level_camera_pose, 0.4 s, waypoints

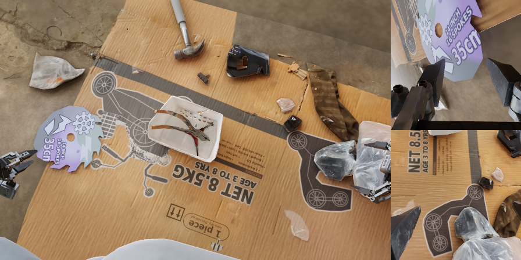R 380 936 238, -52 76 39, 37 -21 91, 100. L -468 1138 312, 49 66 57, -48 75 -45, 46. Camera 1197, 0 94 33, 100 0 0
R595734309448576539537479591100 L383784328549566557452575455046

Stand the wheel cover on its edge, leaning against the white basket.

R595734310448576539537479591101 L388791330547565560455575453046
